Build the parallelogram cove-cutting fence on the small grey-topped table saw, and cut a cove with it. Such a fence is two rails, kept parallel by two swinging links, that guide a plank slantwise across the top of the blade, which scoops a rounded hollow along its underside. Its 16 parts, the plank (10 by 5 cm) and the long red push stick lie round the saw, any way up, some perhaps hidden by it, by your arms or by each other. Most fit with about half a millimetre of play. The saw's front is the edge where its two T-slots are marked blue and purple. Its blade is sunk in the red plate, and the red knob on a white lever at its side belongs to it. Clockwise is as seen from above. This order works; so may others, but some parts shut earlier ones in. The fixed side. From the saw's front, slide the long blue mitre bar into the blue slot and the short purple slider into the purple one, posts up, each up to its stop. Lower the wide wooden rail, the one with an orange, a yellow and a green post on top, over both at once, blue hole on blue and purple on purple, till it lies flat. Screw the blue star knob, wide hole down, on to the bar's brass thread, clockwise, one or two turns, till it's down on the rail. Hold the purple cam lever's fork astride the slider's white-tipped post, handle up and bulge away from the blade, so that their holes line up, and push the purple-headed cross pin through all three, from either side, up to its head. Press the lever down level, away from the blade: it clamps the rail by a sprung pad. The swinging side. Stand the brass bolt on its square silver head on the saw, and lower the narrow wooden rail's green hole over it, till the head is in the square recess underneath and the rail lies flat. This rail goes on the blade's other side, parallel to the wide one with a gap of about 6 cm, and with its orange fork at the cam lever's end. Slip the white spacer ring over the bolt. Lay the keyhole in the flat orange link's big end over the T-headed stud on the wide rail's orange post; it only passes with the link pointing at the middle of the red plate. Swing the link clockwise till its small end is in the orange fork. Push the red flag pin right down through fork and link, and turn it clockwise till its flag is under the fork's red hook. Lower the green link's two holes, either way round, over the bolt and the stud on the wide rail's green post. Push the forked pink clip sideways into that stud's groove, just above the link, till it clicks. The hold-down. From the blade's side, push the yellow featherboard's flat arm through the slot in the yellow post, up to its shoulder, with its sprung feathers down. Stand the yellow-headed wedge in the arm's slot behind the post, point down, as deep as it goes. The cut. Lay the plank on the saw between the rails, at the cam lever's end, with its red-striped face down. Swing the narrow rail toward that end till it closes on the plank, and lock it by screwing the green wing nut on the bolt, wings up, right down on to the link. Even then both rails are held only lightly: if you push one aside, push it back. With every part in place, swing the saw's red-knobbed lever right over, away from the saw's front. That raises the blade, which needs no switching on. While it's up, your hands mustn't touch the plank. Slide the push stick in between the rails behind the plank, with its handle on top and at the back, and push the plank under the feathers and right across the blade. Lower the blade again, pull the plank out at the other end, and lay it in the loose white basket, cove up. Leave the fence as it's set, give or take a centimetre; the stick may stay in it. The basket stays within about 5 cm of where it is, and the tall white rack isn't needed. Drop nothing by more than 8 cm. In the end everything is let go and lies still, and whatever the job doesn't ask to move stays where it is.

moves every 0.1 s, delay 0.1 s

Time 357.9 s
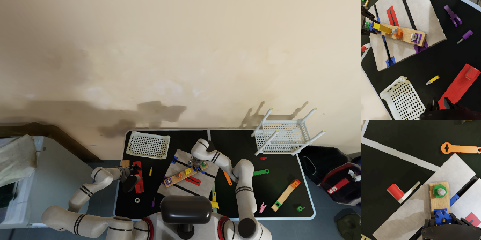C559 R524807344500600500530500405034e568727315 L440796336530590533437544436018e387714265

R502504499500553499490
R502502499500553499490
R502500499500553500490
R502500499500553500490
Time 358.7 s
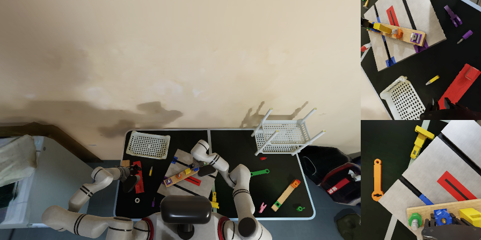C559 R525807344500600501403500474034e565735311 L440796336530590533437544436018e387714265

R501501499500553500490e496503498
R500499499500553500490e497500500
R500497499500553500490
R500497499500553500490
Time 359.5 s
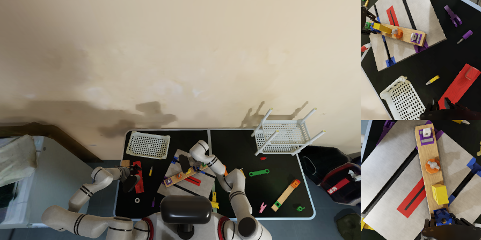C559 R525807344501600501480499598034e559740308 L440796336530590533437544436018e387714265

R500501500500553500490
R500500500500500500490
R500500500500500500490
R500500500500515501490
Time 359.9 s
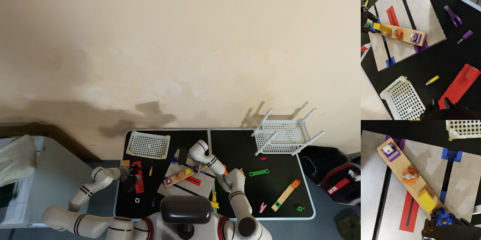C559 R525807344501600501521499598034e559740308 L440796336530590533437544436018e387714265

R501500500500507500490
hold
hold
R500500500500500500514
R500500500500500500509
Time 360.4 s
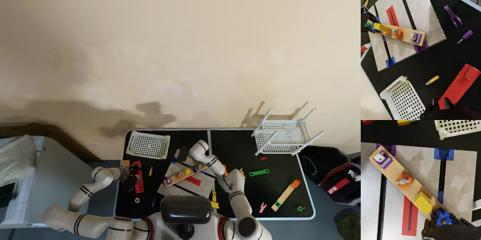C559 R525807344500600501530499595034e559740307 L440796336530590533437544436018e387714265

R501500500500500500508
hold
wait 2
R500493499
R499486499
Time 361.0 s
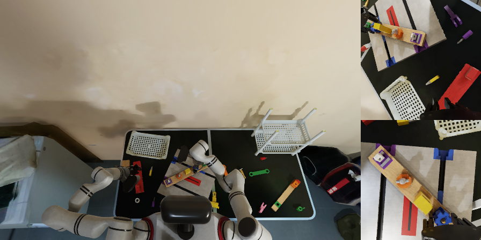C559 R525807344500600501530499595042e559739308 L440796336530590533437544436018e387714265

R499479501
R499476501e506482512
R500479501e508482512
R501483502
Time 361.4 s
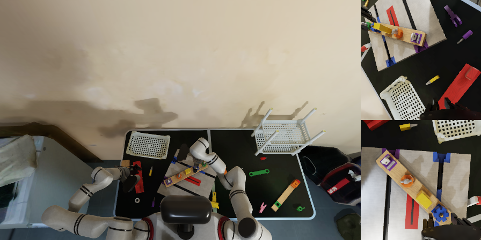C559 R525799343500600500530500595042e560736310 L440796336530590533437544436018e387714265

R501491501
R499496500
hold
hold
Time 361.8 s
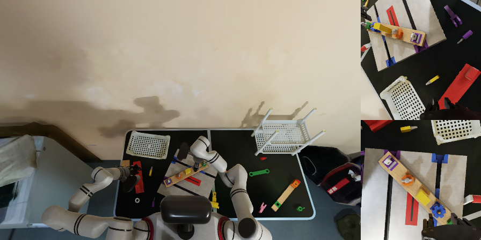C559 R525796343500600501530499595042e561733312 L440796336530590533437544436018e387714265

hold
R501489501501501501500 L501500499496494499500
R503479501502502502500 L501501498492487498500
R515478501504503504500 L502501497491485497500
R525482500505503506500e540500498 L503501495491484498500
R534491498504504505500e548502494 L504502493490483498500
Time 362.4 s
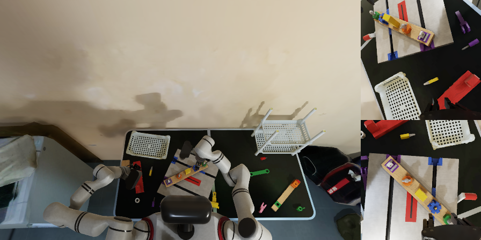C559 R527789344495600505532497595042e566733312 L440797335527592528453539421018e388714268

R536495499504504505500 L505502492491485498500
R536500499504504504500 L506502489491484499500
R536502499503503504500 L506502488491483499500
R536504498502503504500e545498481 L508503487492484499500
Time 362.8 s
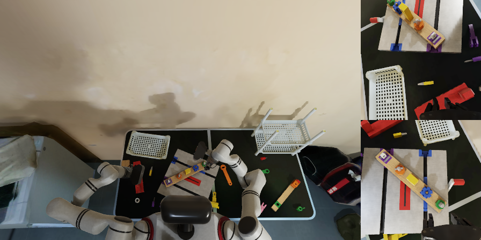C559 R541787344489599511537494593042e582735308 L442798331524595522477528407018e389715273

R535505499502504503500e546494479 L507504486492484500500
R536505499503503503500 L508504485492484500500
R535505500503503504500 L508504485492484500500
R535507499502503504500 L509504483492484500504e506512507
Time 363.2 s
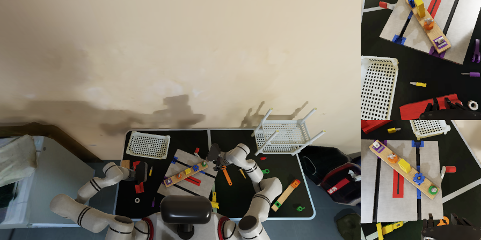C559 R554788344484597515540492591042e598735300 L445799326520597516502516401018e390717276

R534508498502503503500 L510505483493484501500e507514507
R534508498503503503500e525501469 L510505483493483501500
R534508498503503504500e523500468 L510505482493484501500
R535508498503504504500 L509506482493484501500
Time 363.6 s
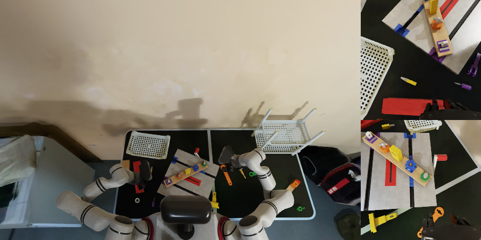C559 R567791344479596519543491590042e608737289 L449801319516598510528505404021e393721280

R534510498502504505500 L510507482493483502500
R533510498502504505500 L509507482494483502500
R534510498503505506500 L510507482494484502500
R528509498504505507500 L509508483494483503505
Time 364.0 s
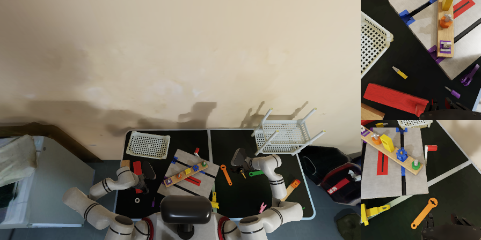C559 R581794344473593524547490588042e614738277 L453804312512599504552497415021e397725283

R523508498504506508500 L510508484494483503505
R511504499502504506500 L509508484494483503500
R503502499500502502500 L508508484495483503500
L507509485495483503500e515520502
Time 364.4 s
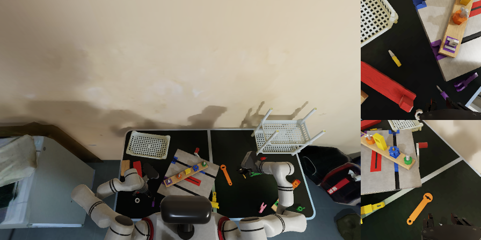C559 R588796343468590529552491585042e615739269 L456807305508600498574493433026e402731286

L507510485495483503500e516520501
L507511487495482504500
L506511488494483505500
L505511490495483505500
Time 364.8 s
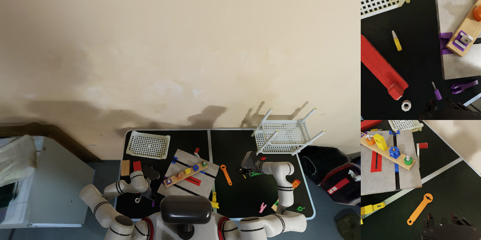C559 R588796343468590529552491585042e615739269 L459811299504600492589493455026e407738287

L504512491496482505500
L503512493496483505500
L501511495496485505500
L501508497497489504500
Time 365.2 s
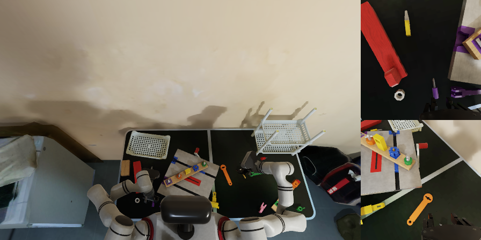C559 R588796343468590529552491585042e615739269 L460816296500599486598497480026e412743288

L501506498499495502500
L500506499500498501500
L500507499
L500508499499498500500
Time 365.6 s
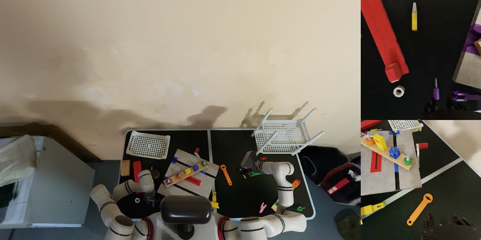C559 R588796343468590529552491585042e615739270 L460818296498599484599500487026e414744288

L500508498
L500505499499498501500
L500502499
hold
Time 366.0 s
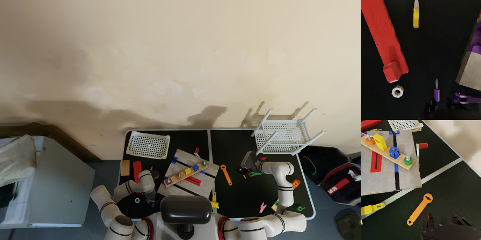C559 R588796343468590529552491585042e615739270 L460821295498599483599500489026e415745287

hold
hold
L500508499
L500514497
L501511497
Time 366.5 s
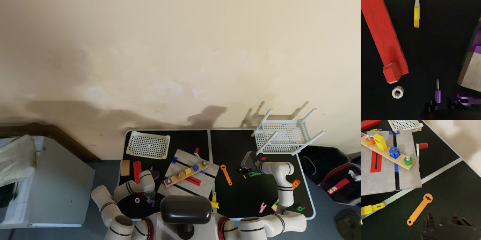C559 R588796343468590529552491585042e615739270 L460823295497598483599501490026e415746287

L500509498
L500510498
L500510497
L501506499
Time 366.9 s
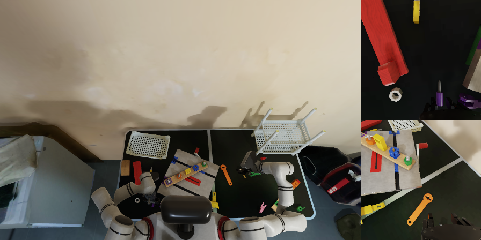C559 R588796343468590529552491585042e615739270 L460827294497598483599501490026e415747285

L501505499
L501506499
L500507498
L500507499
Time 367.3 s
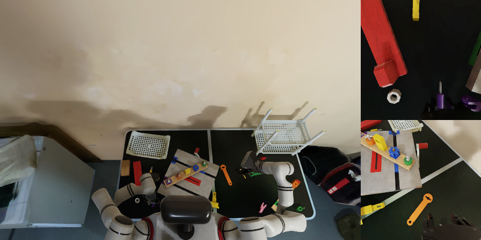C559 R588796343468590529552491585042e615739270 L460829294497598483599501490026e415748284

L501505499
L501503500501500499475
L501501500501500499475
L500500499500500500485
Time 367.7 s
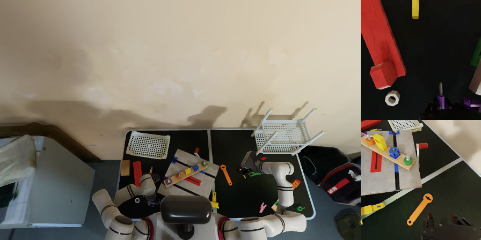C559 R588796343468590529552491585042e615739270 L460831294498599483599500490014e415748283

L500500500500500500488
L500500500500500500488
L500500500500500500488
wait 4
L500488500
L500476500
L500469507501506500490
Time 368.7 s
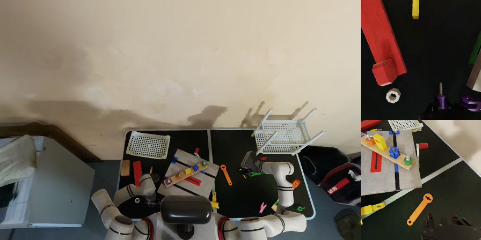C559 R588796343468590529552491585042e615739270 L460828293498599483600500490013e415747284

L500467511501512500490
L501468518501514499490
L501470521501514499490
L500472525502514500490
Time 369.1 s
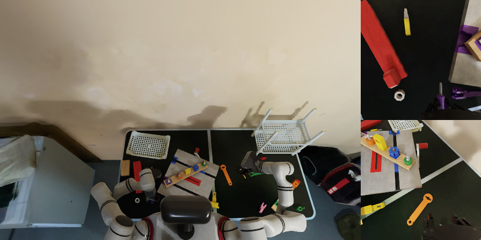C559 R588796343468590529552491585042e615739270 L460815298497599484597499474013e415742292

L500473526502514500490
L500476529501515500490
L500478530501516500490
L499481532501516500490
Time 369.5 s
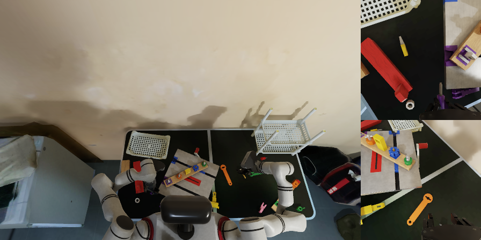C559 R588796343468590529552491585042e615739270 L460805309494599487589499454013e418734300

L498484532501518500490e505474518
L498492530501518500490e504478514
L497498527501519500490
L496507520500519500490
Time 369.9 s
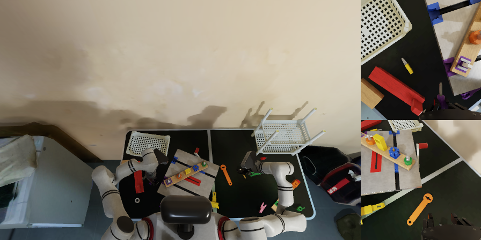C559 R588796343468590529552491585042e615739270 L459801320491599490573500431013e420726307

L495513516501519501490
L495521509500518501490
L497527503500519501490
L496532497500518501490
